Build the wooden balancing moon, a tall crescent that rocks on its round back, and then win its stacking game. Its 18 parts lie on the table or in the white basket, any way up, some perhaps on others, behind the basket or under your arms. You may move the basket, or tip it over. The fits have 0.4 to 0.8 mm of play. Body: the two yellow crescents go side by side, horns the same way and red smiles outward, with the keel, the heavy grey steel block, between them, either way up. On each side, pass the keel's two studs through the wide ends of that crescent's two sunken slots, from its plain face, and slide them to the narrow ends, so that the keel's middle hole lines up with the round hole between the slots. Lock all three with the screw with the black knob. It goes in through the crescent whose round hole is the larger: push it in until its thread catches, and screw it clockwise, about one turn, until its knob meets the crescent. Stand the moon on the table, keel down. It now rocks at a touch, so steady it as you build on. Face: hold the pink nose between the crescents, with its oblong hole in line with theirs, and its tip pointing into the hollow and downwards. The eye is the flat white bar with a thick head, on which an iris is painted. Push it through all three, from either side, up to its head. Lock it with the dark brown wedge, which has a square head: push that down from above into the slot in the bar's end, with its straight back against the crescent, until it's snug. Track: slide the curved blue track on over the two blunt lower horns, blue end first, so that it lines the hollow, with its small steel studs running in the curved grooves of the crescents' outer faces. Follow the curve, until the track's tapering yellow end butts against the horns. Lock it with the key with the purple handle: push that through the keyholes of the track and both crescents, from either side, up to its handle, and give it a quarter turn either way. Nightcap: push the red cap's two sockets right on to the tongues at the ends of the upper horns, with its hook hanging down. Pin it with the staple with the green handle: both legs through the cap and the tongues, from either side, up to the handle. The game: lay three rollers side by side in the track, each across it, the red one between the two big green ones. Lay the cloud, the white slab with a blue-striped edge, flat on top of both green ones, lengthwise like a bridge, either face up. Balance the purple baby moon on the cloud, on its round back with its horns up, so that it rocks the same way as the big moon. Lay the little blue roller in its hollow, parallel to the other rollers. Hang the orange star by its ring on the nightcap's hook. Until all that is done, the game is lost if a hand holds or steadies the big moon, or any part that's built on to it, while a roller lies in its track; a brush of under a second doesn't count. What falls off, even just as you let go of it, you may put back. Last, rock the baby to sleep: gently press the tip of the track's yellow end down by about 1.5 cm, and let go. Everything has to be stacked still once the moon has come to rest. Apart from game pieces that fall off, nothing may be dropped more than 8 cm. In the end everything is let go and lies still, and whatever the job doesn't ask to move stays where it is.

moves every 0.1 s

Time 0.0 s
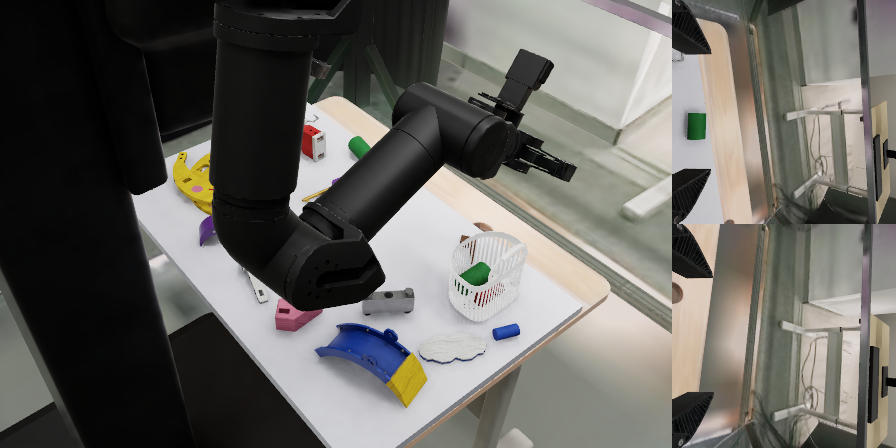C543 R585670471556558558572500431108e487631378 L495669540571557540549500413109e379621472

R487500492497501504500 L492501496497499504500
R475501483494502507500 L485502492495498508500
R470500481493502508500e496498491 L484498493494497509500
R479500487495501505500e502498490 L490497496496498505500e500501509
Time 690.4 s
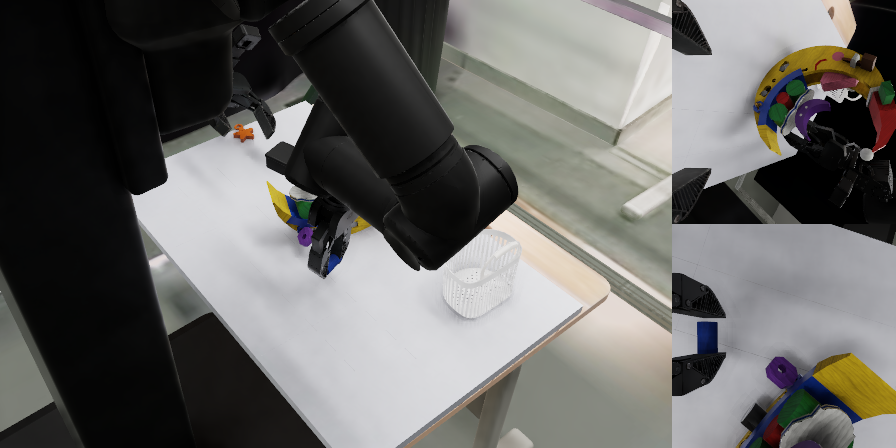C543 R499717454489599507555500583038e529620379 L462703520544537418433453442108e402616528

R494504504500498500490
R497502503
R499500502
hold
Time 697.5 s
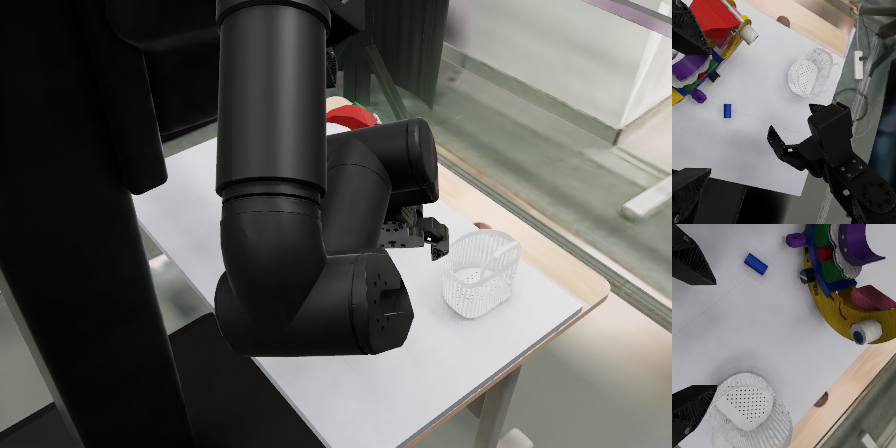C543 R529693437513589544599491491100e492607338 L494648459534591475447496415107e437603541

R518490485506519502508 L508520487508502502490
R516491486505517501506 L503531494504500501481
R514492489504514500500 L501535497501500501485e495508496
R512493490504513501500 L497538498500500502490e490508497
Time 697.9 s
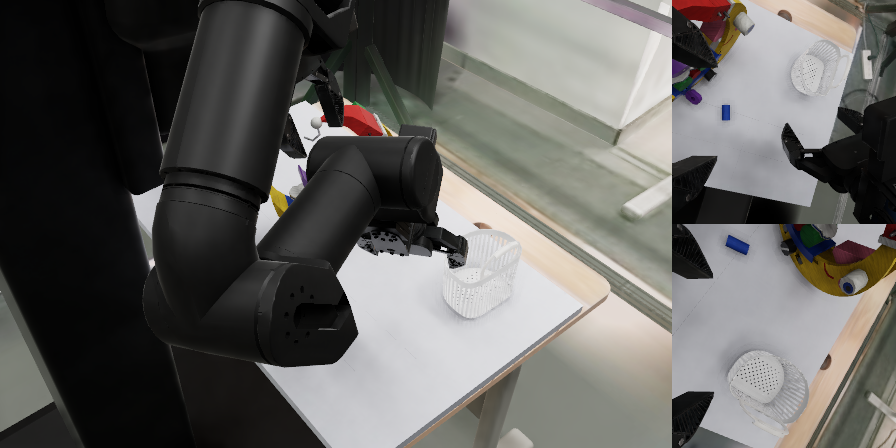C543 R535689432521586547595494469108e479606338 L497660456533592479446500416089e443604537

R508496493502508501500 L498523503
R508496493502508500500 L496523501500500501488
R510494493503510500500 L499531502500500500489
R511493491504512501500 L497538502500499501491
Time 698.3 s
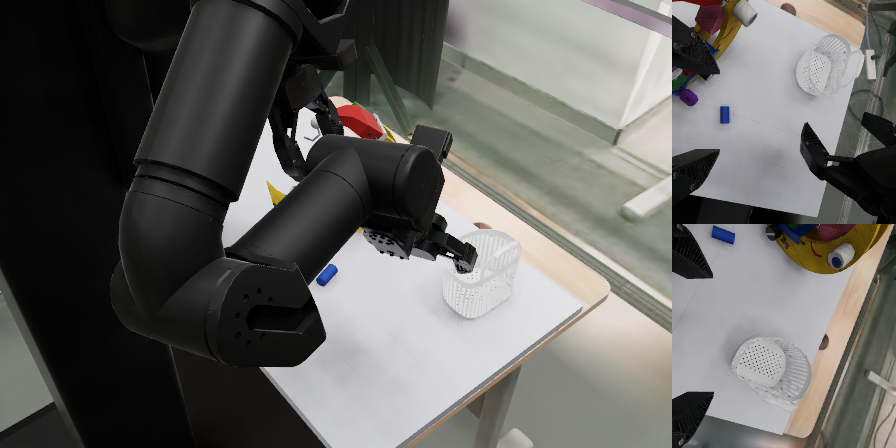C543 R539687430527584547590496456108e472606340 L497671457533592479446500416078e439608536

R509495493503508501500 L497526501
R509496493502508500500 L496526501500500502488
R511494493503511500500 L499533501501500501488
R511493492504512501500 L496538501501499501491
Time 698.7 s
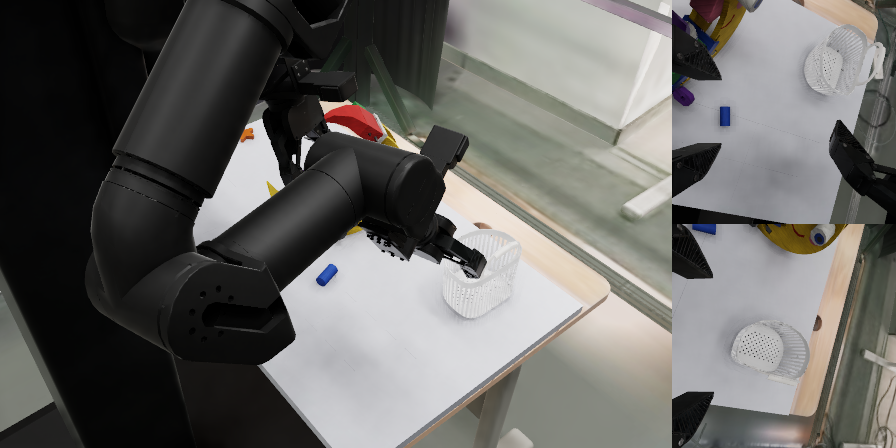C543 R543685427532582547583499445108e466607343 L497683457533592479446501416067e435611533

R508496493502508501500 L496525499
R504499495500503500500 L496526501500500501492
R502499499e506496493 L499533502500500500492
Re508495492 L495537502500500501494
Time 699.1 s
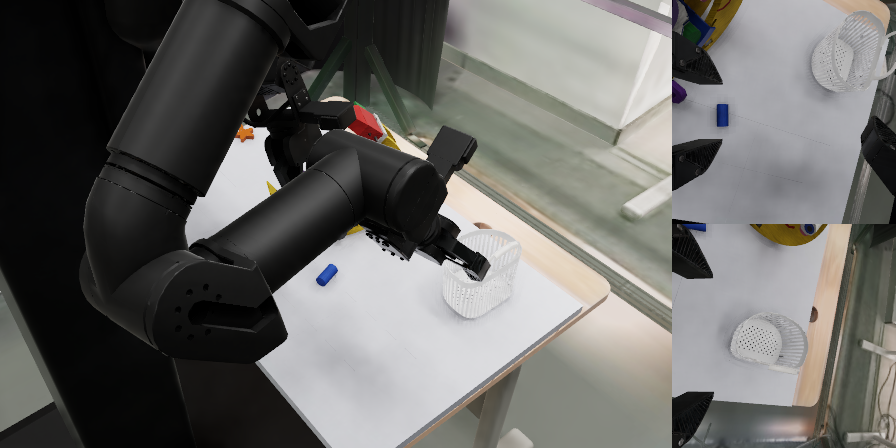C543 R544684427534582546580500441108e464607343 L497694456533592479446500416059e433614532

R501500498 L495526502
R500501498 L497522502e495507493
R500501498 L499521501e495508492
L498519500
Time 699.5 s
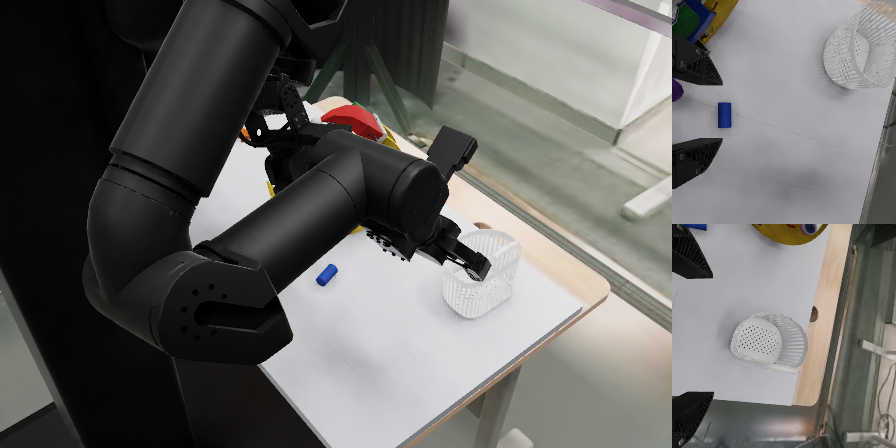C543 R544684426534582546581500441108e466607342 L496703457533592479446500416058e431616530

Re506496493 L499515500
Re507495493 L499512500
R501500498 L498510500
L499509500
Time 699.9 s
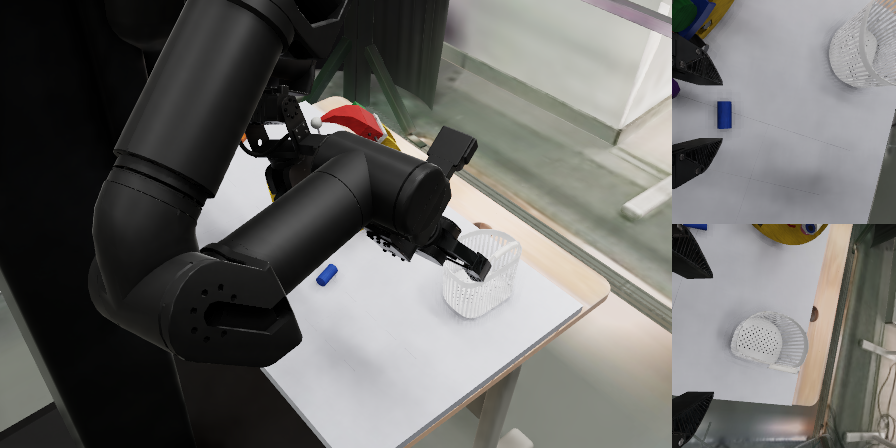C543 R544684426534582546581500441108e467606341 L496708457533592479446500416058e431616529

L499508500
L499508500
L499508500
Re505497495 L499506500
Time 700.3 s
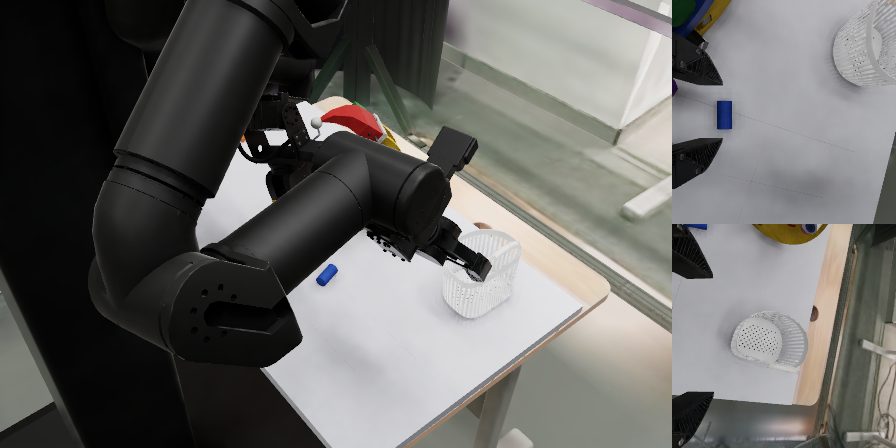C543 R544684426534582546580500441108e468606341 L496711457533592479446500416058e431617528

Re505497495 L499503500
hold
hold
hold
L501511498
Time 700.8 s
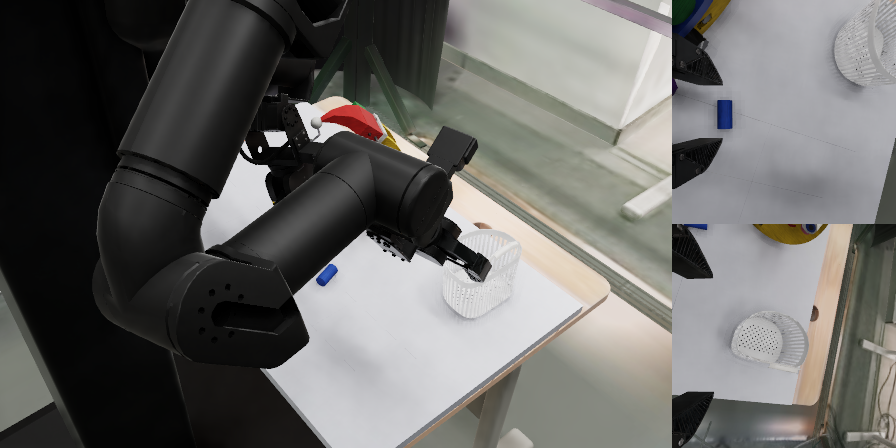C543 R544684426534582546581500441108e469605340 L496712457533592479446500416058e432617528

L502520496
L500519496
L500515497
L501513498
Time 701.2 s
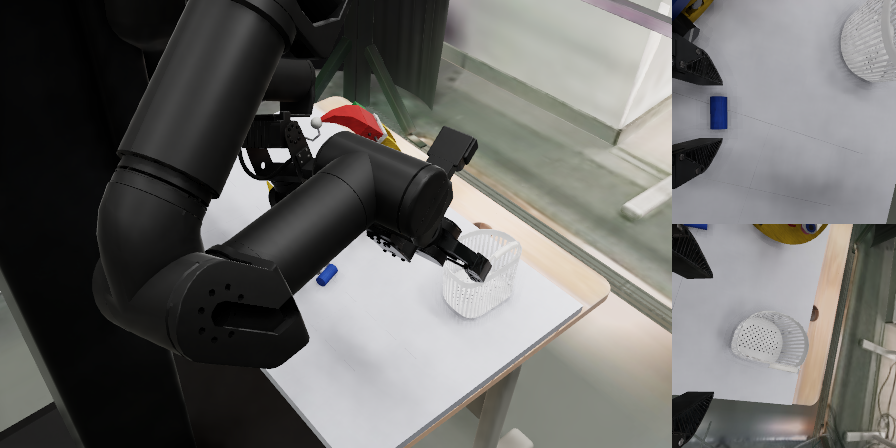C543 R544684426534582546581500441108e469605340 L497719455533592479446500416058e433619525

L501511498500499501500
L501507499
L501506498
L502507499
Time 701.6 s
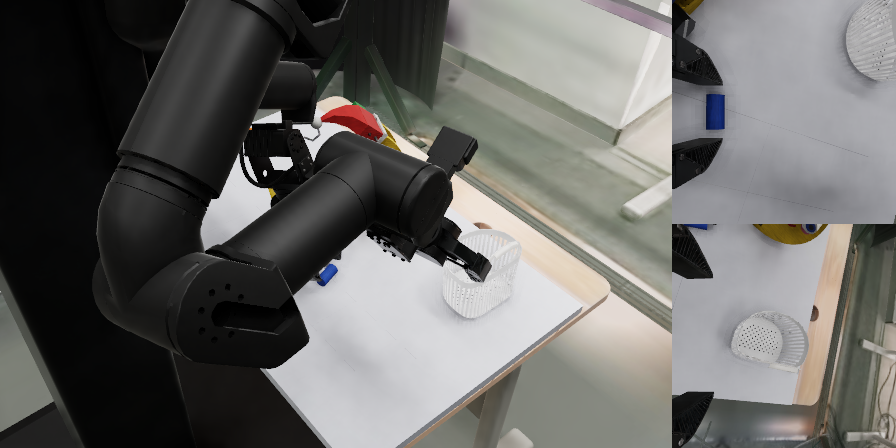C543 R544684426534582546581500441108e469605340 L497722455532592479447500415058e434620523

L501507499
L501507499
L501506499
L500503499
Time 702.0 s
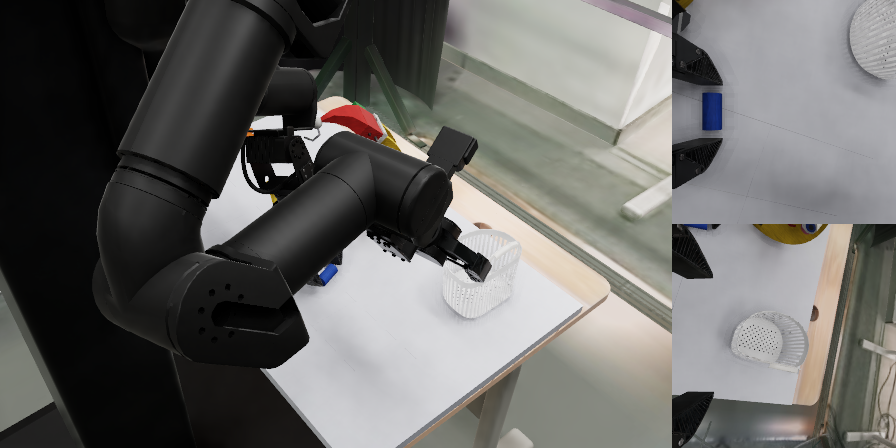C543 R544684426534582546581500441108e469605340 L498724455532592479447499415058e434621522

hold
hold
hold
L501500500500500500460
L501500500500500500460
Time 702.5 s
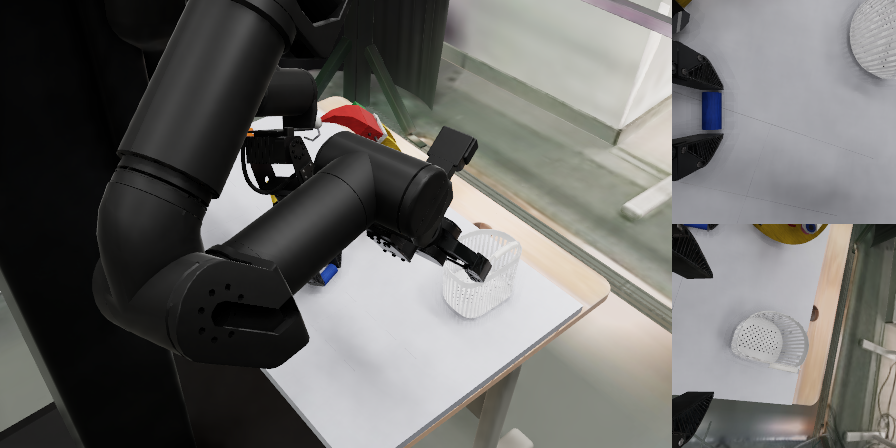C543 R544684426534582546581500441108e469605340 L498724454532592479447499415044e434621522

L500500500500500500460
L500500500500500500462
L500500501500500500462
L500500501500500500462
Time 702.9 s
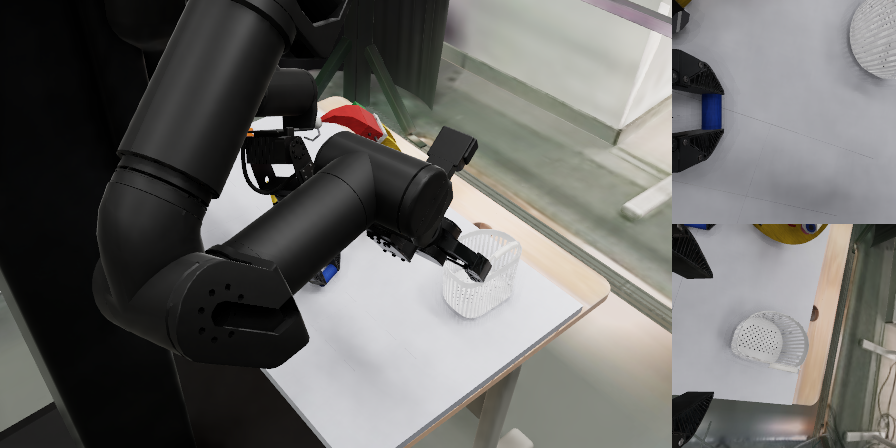C543 R544684426534582546581500441108e469604339 L498724454532592479447499416038e434621522

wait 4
R486505504505496503500 L500485501
R472510507511491505500 L500470501
R478511500506494504500 L504476500
R481511497503496504500 L504476500
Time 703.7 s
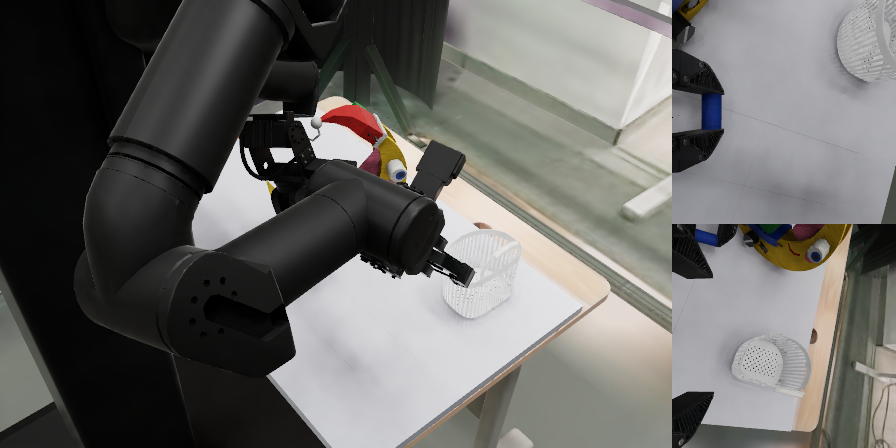C543 R537687428526578557585509448108e468600336 L497716454532593479446499416038e434619524

R479508505507494504500 L500469501
R476511503507493504500 L503463500
R474512503507492505500 L503463501500499498490e492499503
R473511504508492505500 L501463502e489501502
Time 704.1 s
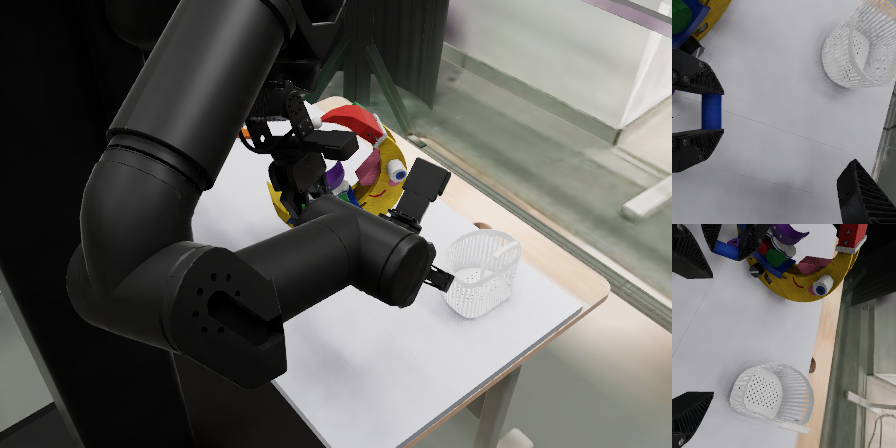C543 R529689430517573567589518458108e468597334 L498704455533592480447501415038e432618527

R476510504507493504500 L498467500499498499490
R472512505508492505500 L496468505499494497490
R468513507511490506500 L491468509499491496490
R479510503507494504500 L492480505499494498490
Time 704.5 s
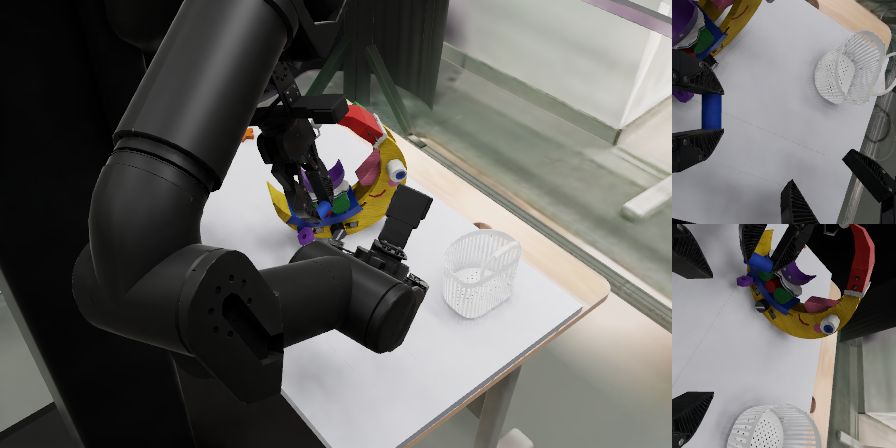C543 R518694433502563578591530473108e470598334 L495690458538591483454502411038e424617529

R480510504506494504500 L490482506498493496490
R471510509511490505500 L486478512498488494490
R466514508512489506500 L480478515499485493490
R467515508511489507500 L479479515498484492490
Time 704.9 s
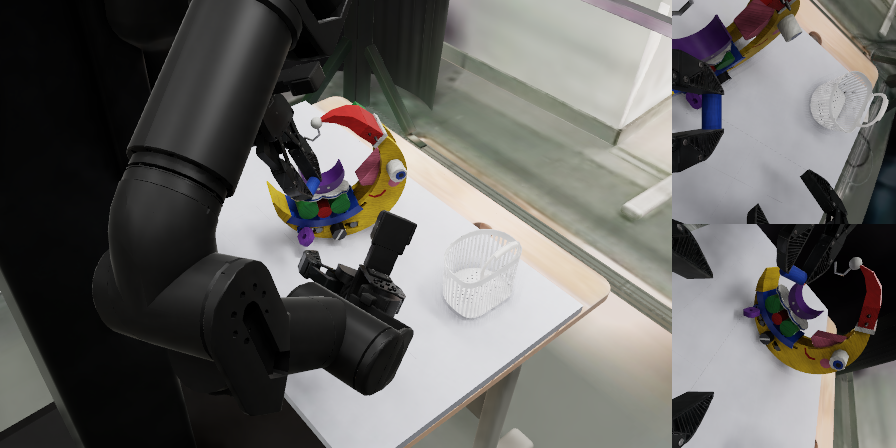C543 R506698435487550586591540491108e472602336 L491681463549586489472504404038e410614531

R467514509512489507500 L477481515498484493490
R468513510512490506500 L476482516498484493490
R481509507507495503500 L476482515497484493490e451479498
R495504505 L474483515498484494490e454477497
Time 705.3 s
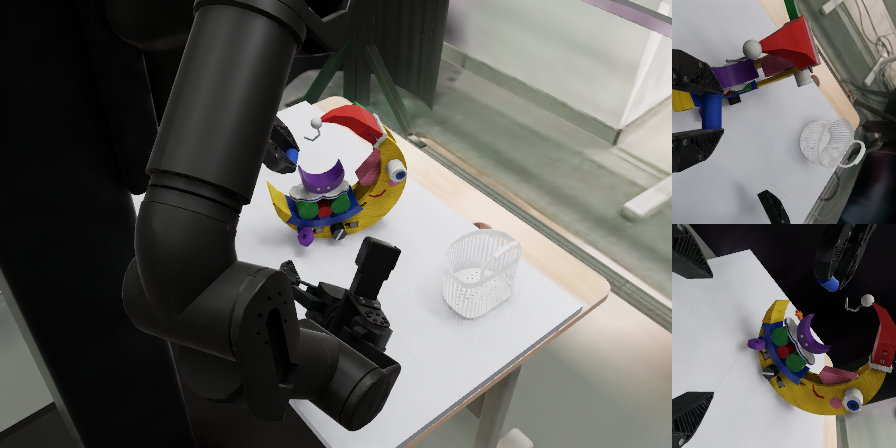C543 R496702437475538589589546506108e474610342 L484674471560580499493505400038e392608532

R499500503 L475483515498484493490
R498499503 L475483514497484493490
R498499502 L474485514497484494490
R498499502 L477486514498484494490
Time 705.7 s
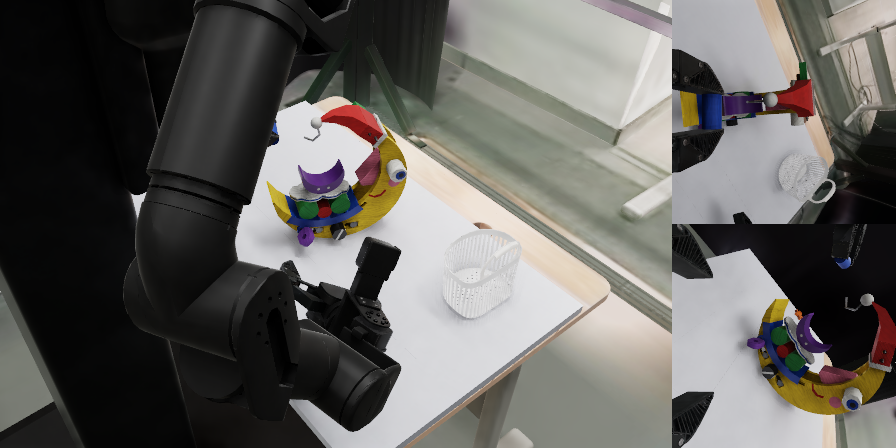C543 R496702437475538589589545506108e475610342 L475665479569571515521501402038e378598532

R498500502 L495504509499491497490
R498500502 L512522505
R498499502 L525526507
R498499502 L518515507
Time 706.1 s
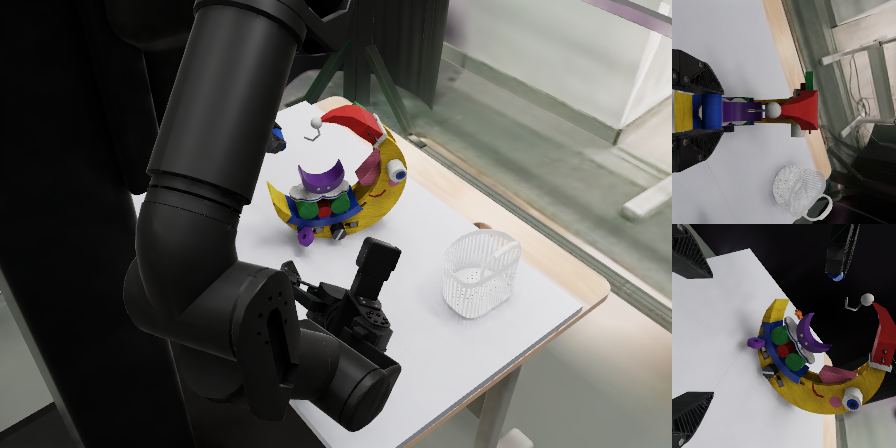C543 R496702437475538589589545506108e475610342 L479672481568571518525500403038e379601530

R498499502 L518515506
R498499502 L522522506
R498499502 L525524508
R498500502 L517516507
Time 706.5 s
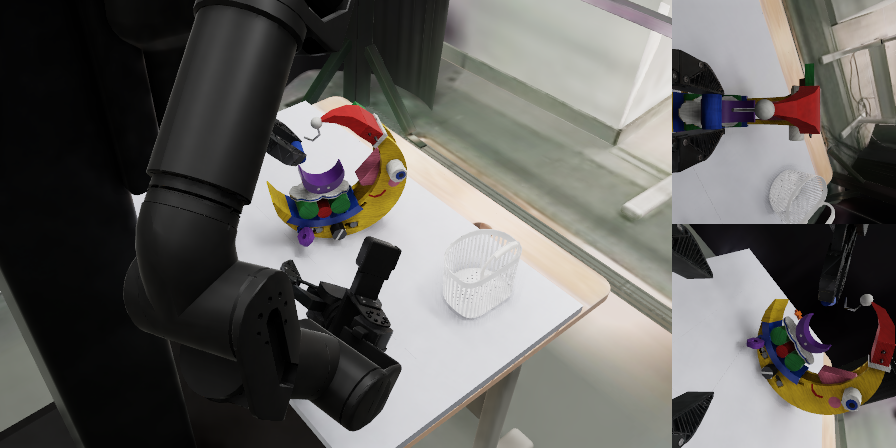C543 R496702437475538589589545506108e475610342 L486680484569571518525500403038e384607528

R498500501 L514512505
R498500502 L513513504
R498499502 L513512504e504509492
R498499502 L511510504e503508493
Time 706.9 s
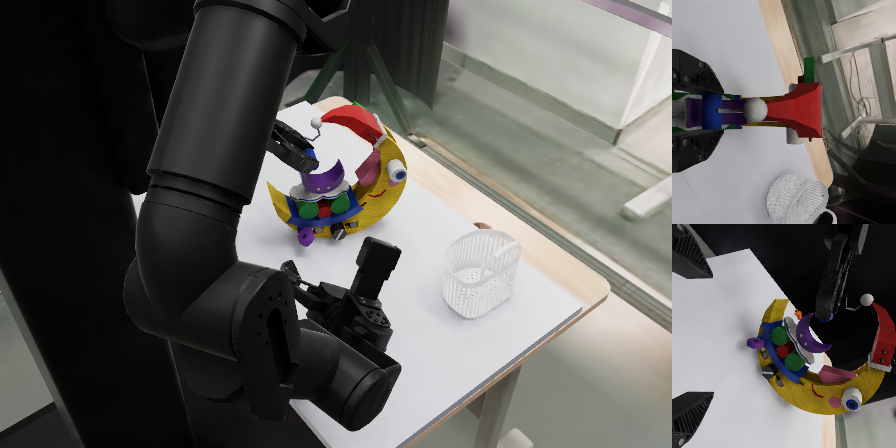C543 R496702437475538589589545506108e475610342 L491685485569570518525500403038e386610526

R498500502 L508508502
R498500501 L506507502
R498500501 L506506502
R498500502 L506505502
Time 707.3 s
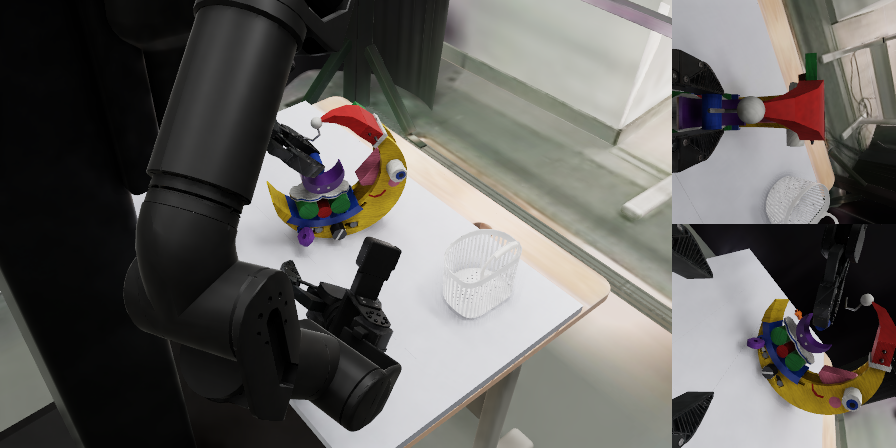C543 R496702437475538589589545506108e475610342 L493687486569571518525500403038e387612525

R498500502 L506505502
R498499502 L507505502
R498499502 L505503501
R498499502 L502501500
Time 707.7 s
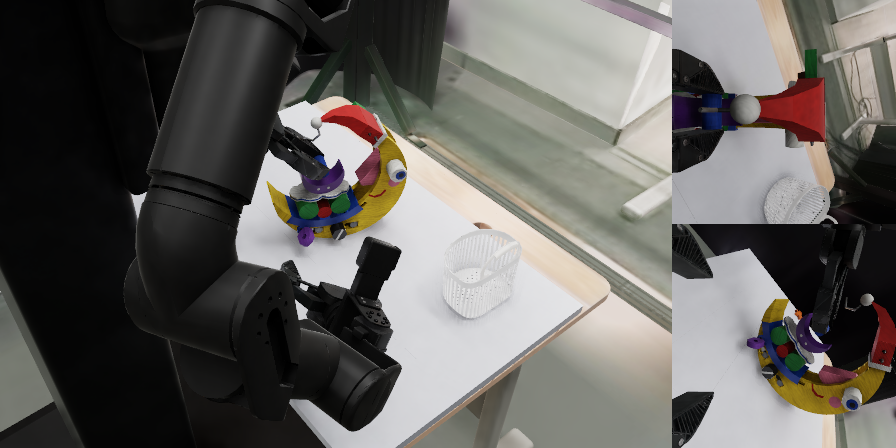C543 R496702437475538589589545506108e475610342 L495689486569570518525500403038e389613524

R498500502 L501500500
R498500502
R498500501
R498500501
R498500501
R498500501
R498500501
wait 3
L499503500
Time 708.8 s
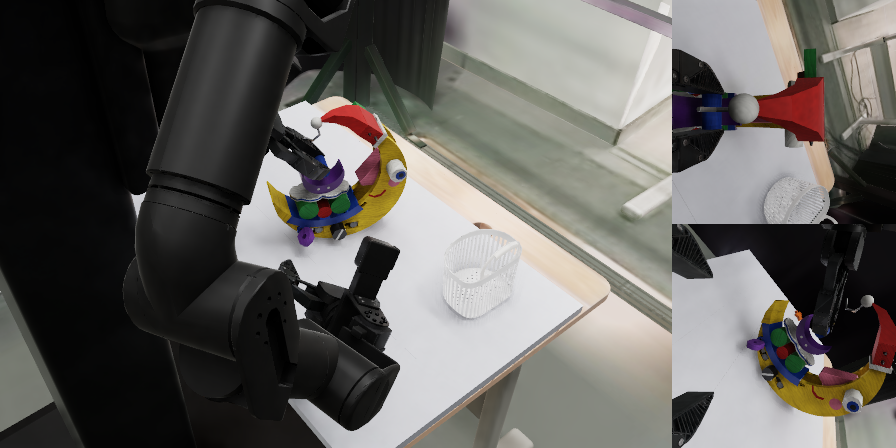C543 R496702438475537589589546506108e474610342 L496689486569570518525500403038e389613524

L499506500
L499508499
L498507497
L498506497
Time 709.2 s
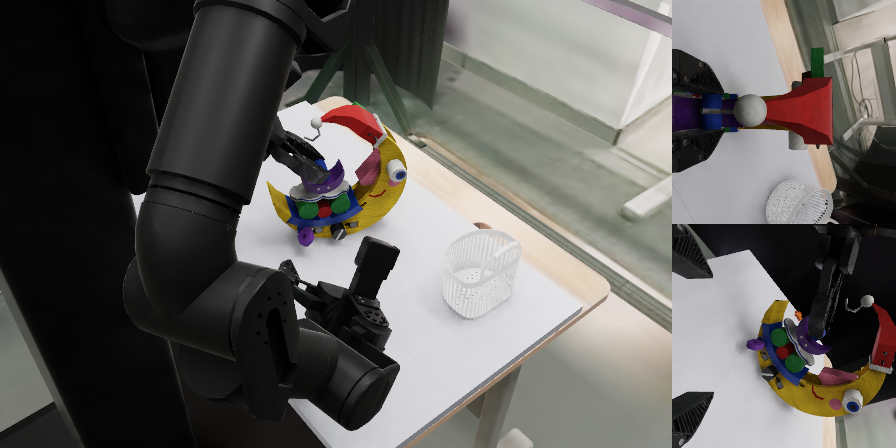C543 R496702438475537589589546506108e474610342 L496691486569570519526500403038e389614523

L498506498
L498504498
L498502498
L499501498
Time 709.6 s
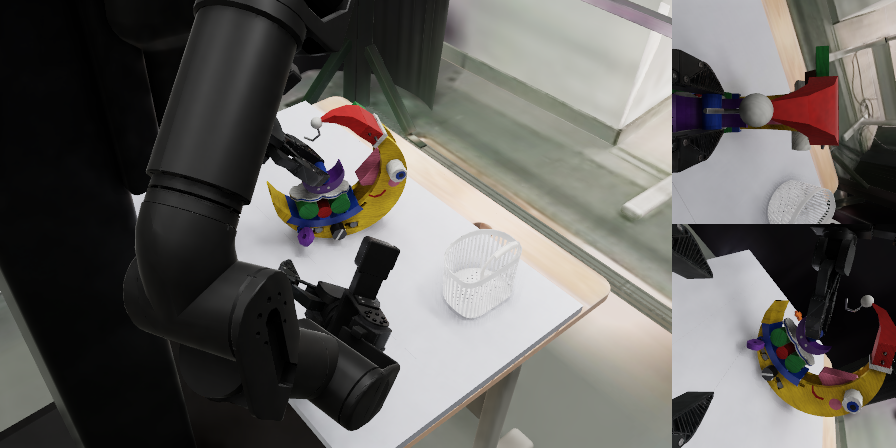C543 R496702438475537589589546506108e474610342 L495693486568570518526500403038e389614523

L499501498
L499500498
L499500498
L499500498
L499500498
L499500498
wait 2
L500500499499499500519
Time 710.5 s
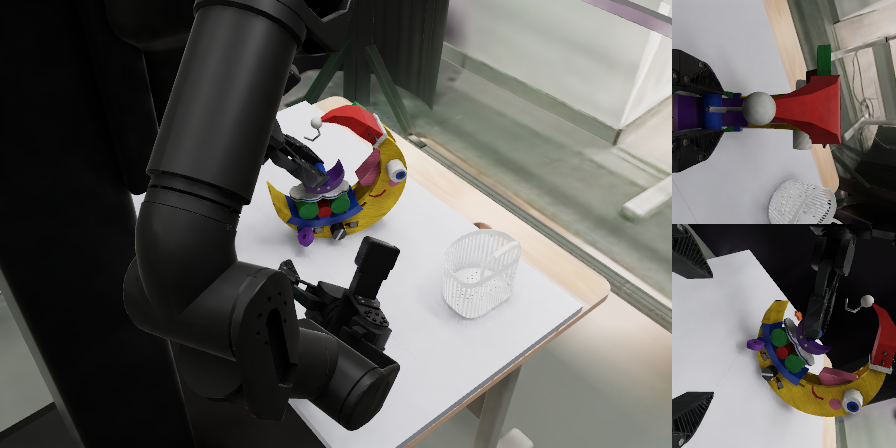C543 R496702438475537589589546506108e474610342 L495693486568571518526500403039e389614523

L500500499499499500519
L500500500500500500517
L500500501500500500508
hold
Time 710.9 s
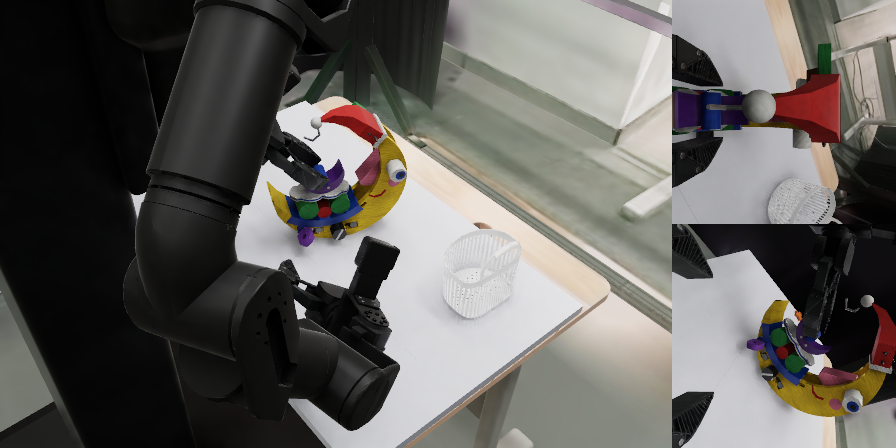C543 R496702438475537589589546506108e474610342 L495693485569571518526499403056e389614522

hold
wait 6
L492492499
L485484496
L472472491
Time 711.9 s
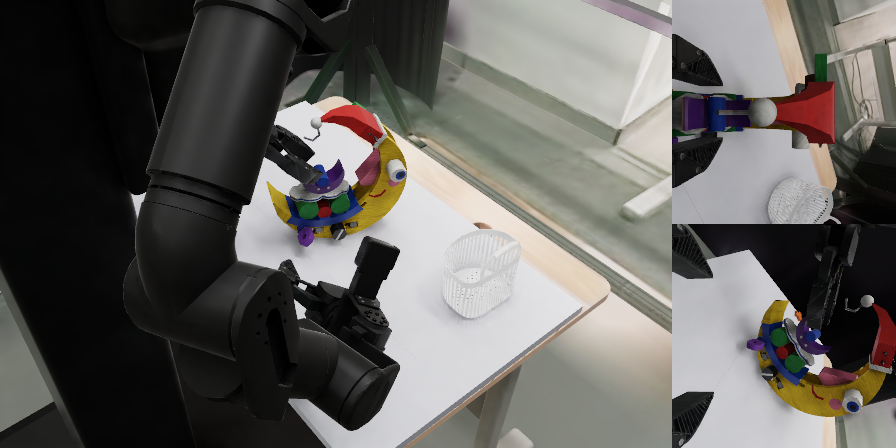C543 R496702438475537589589546506108e474610342 L492690486568570519526500404057e387612524

L463464488
L475477491
L491494494
hold
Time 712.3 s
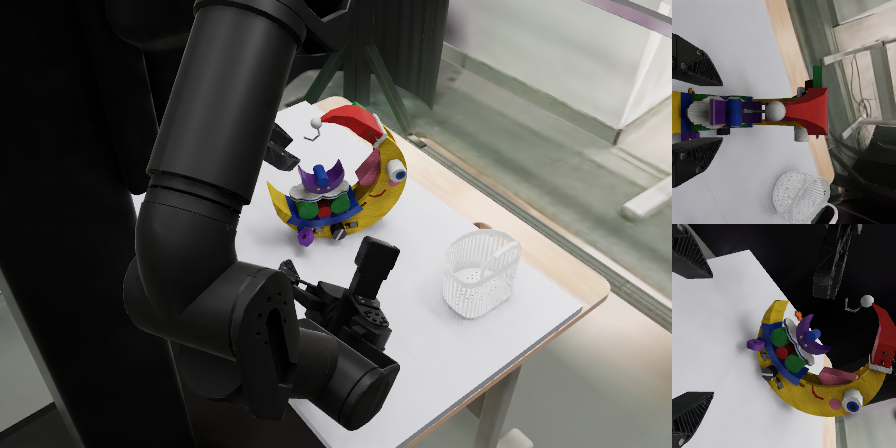C543 R496702438475537589589546506108e474610342 L483680483569571518526499403057e381606526

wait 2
L495505511497493501505
L490509523493486503505
L487512530493484504508
L488511529493484504506
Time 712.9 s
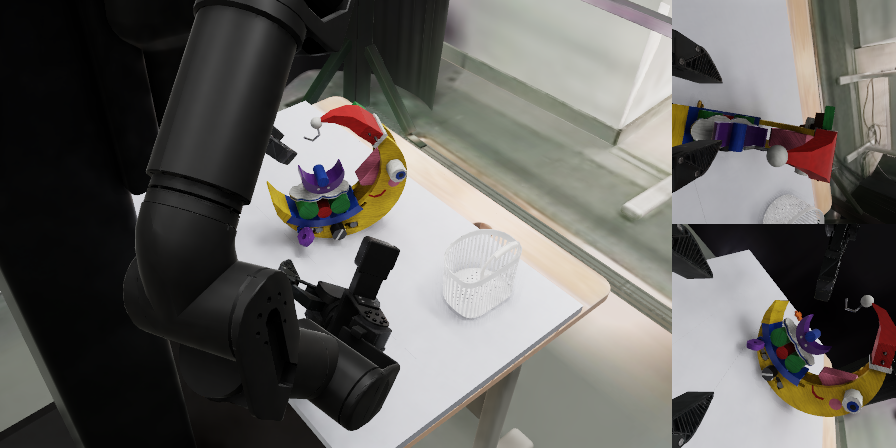C543 R496702438475537589589546506108e474610342 L480683490563574522541492409062e379604527

L488512529493483504509
L488512530493483504507
L488512529493484504510
L488511529493484503507
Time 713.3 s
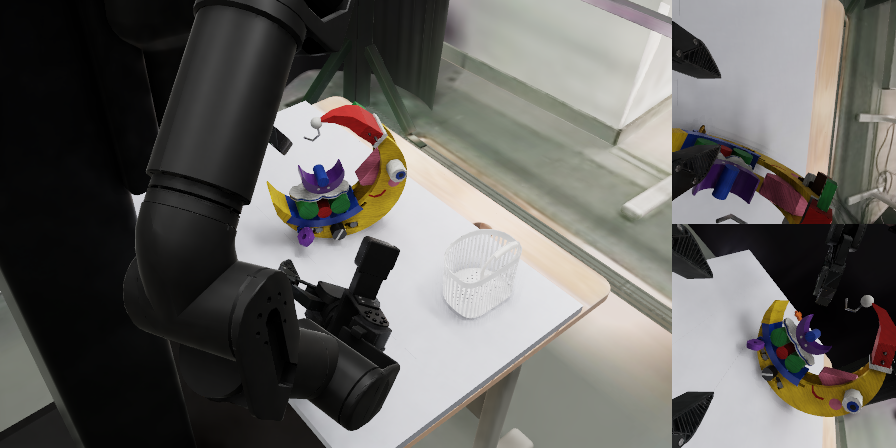C543 R496702438475537589589546506108e474610342 L476688501553581527562486423071e378602528

L488511529493483503509
L488511529493484504506
L489511529493484504509
L489510530493484503507e495496499
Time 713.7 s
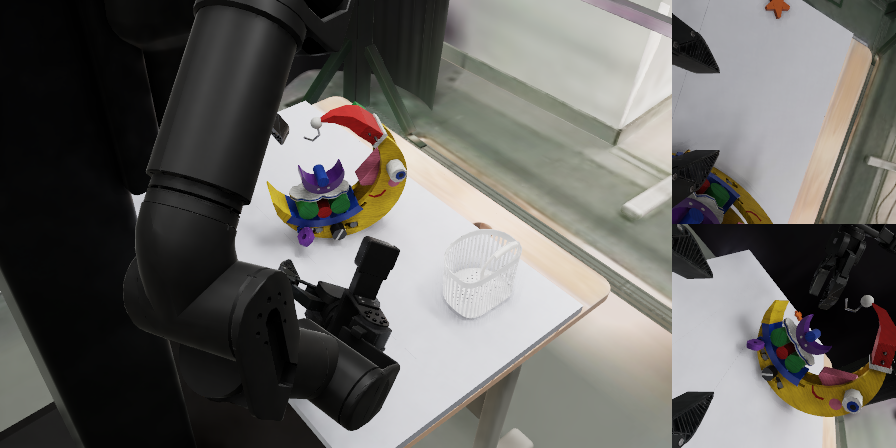C543 R496702438475537589589546506108e474610342 L470693513540587529581481445082e377599529

L489510530493484503509e495496499
L488511530493483504506
L489510530493483503509
L489510530493483503506
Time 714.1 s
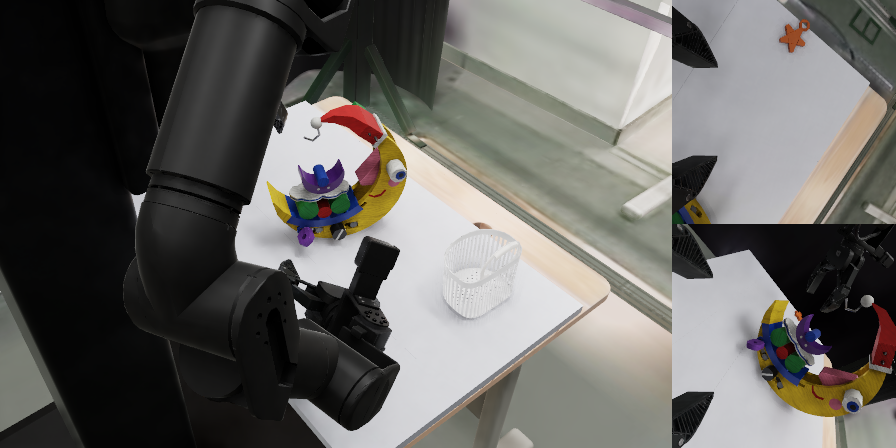C543 R496702438475537589589546506108e474610342 L465697524528592527593480469091e376598529

L489510531493484504509
L490509531493484503507
L492508533494483503509
L491509532493483503507
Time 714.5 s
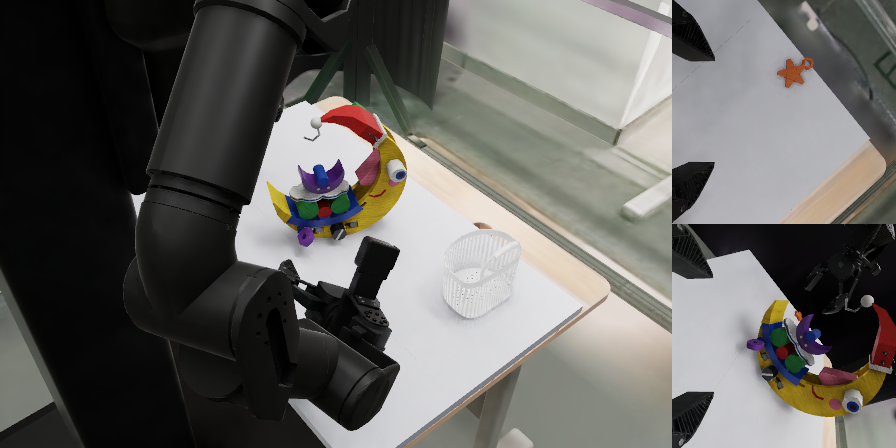C543 R496702438475537589589546506108e474610342 L460702535517596521599484495101e377597531

L492509531493484502508
L491508532494484503506
L490508533494483504500
L492509532493483503500e505508498
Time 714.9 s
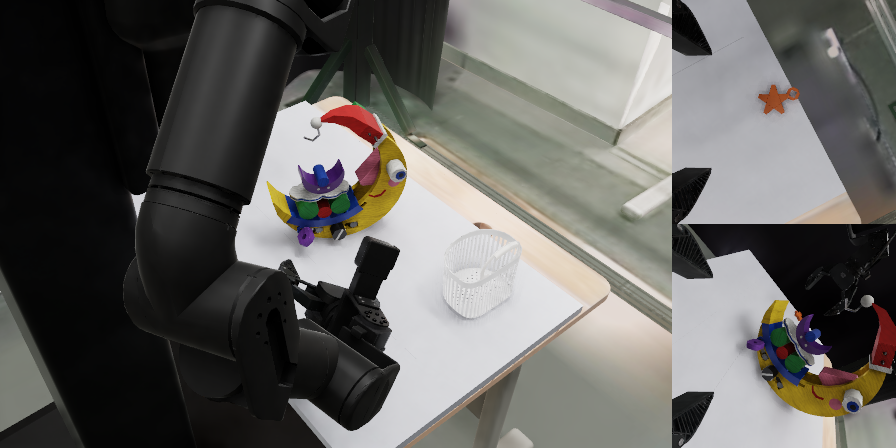C543 R496702438475537589589546506108e474610342 L455706547508599513597490520107e379597532

L497505519496491501500e502506497
L496504517497491501500
L494507514494490502500
L495506519496490502500
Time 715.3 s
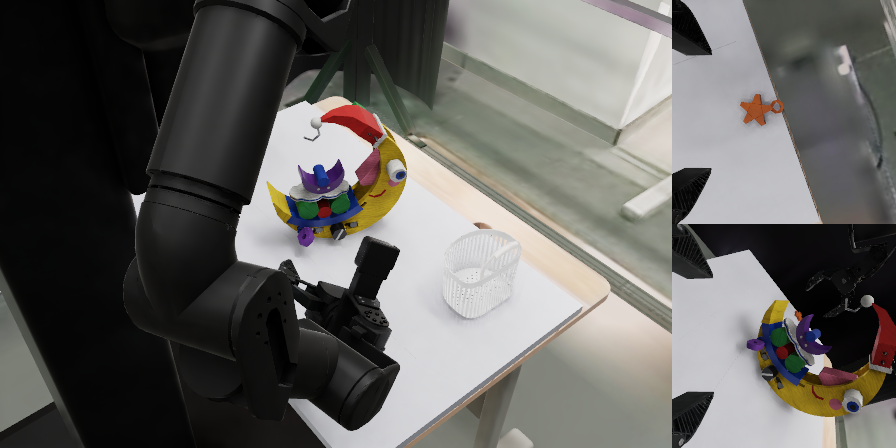C543 R496702438475537589589546506108e474610342 L452709553503600507594495534108e380599532

L499502513498494501500
L499502509498495500500
L499503509498495500500
L499503510498495501500
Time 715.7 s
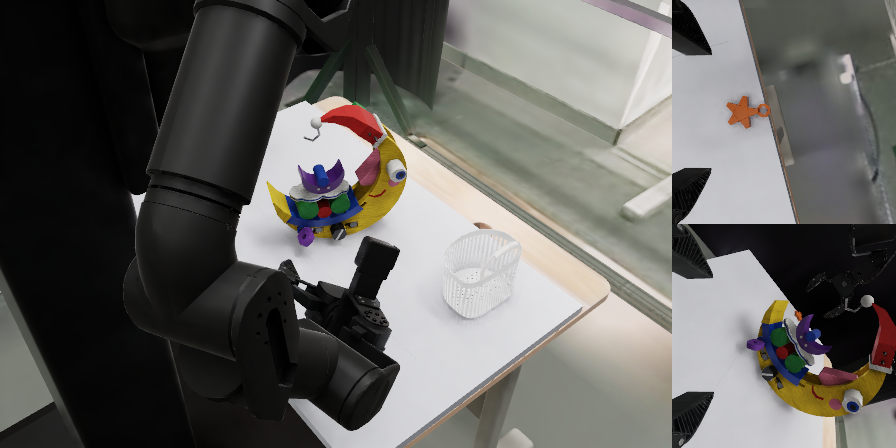C543 R496702438475537589589546506108e474610342 L451710557501600504591497542108e381600532

L500502508498495501500
L500501508498495500500
L499502507498496500500
L499502507498496500500
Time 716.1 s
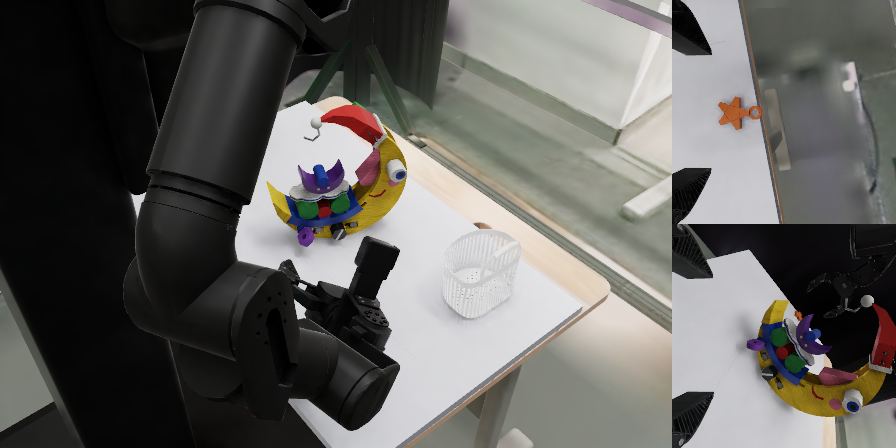C543 R496702438475537589589546506108e474610342 L450711560500600501588499547108e383601532

L501501505498497500500
L502500504
L502500502
hold
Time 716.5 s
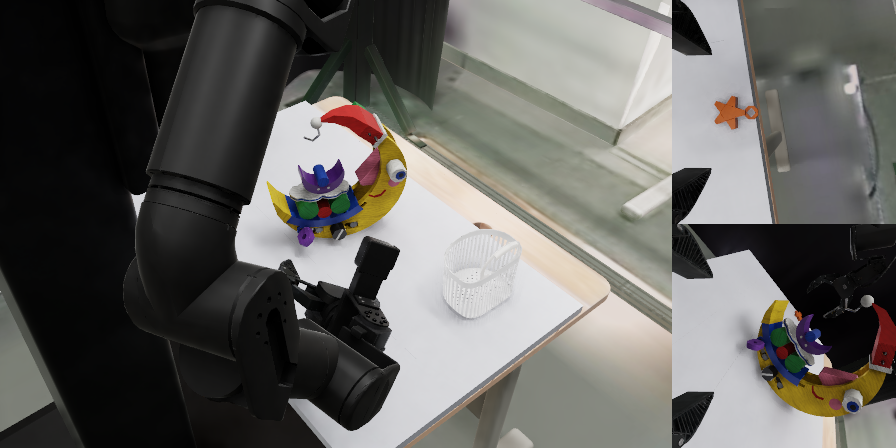C543 R496702438475537589589546506108e474610342 L450711561500600500587500549108e384602532

L502499500
L502499500
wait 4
L501507500500500500475
L500514500500500500475
L498519500500500500460
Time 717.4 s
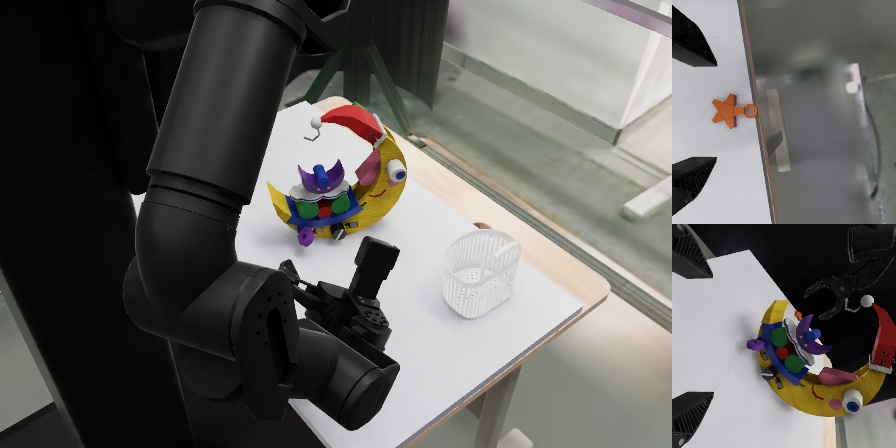C543 R496702438475537589589546506108e474610342 L450715561500600499587500549086e385604532

L498518502501500500472
L499511502501500500484
L499510500500500501495
L499511501
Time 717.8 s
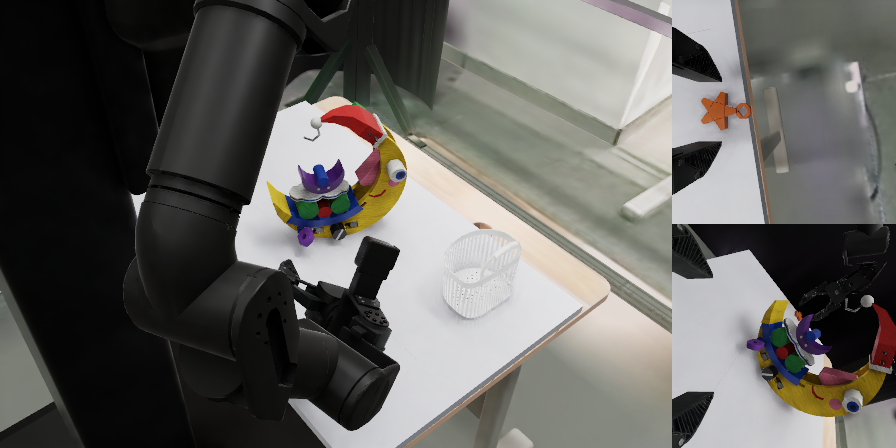C543 R496702438475537589589546506108e474610342 L450720561500600500587500549064e387606531

L499511500
L499507501
L500506501
L500507501
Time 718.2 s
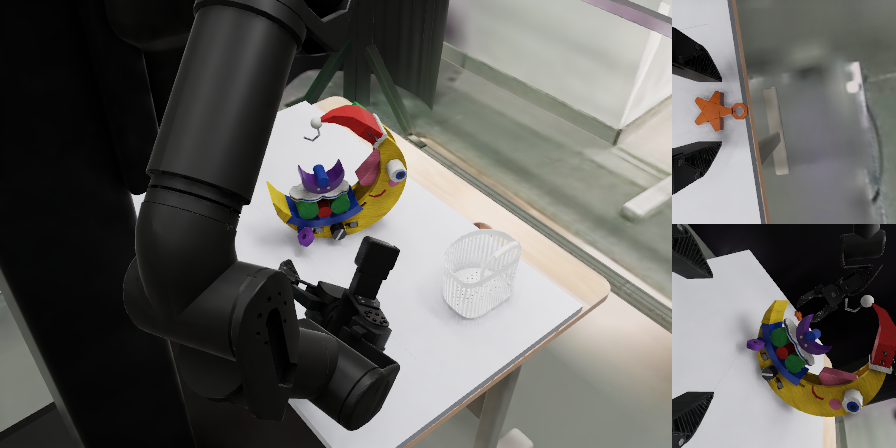C543 R496702438475537589589546506108e474610342 L450723562500600500587500549064e389608530

L499508500
L499508500
L499507500
L500504501
